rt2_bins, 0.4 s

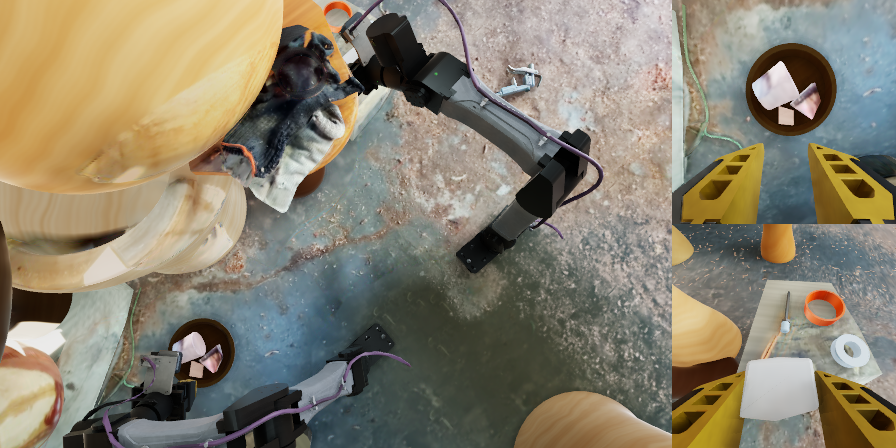R 497 -171 246, 75 5 -66, 8 -100 2, 56. L 227 543 124, 15 -16 -98, -68 -73 2, 39. Camera 174 145 994, 11 -9 -99, -64 -77 0

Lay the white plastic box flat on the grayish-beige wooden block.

0 146 128 113 128 128 125 138 128 128 128 128 128 128 145
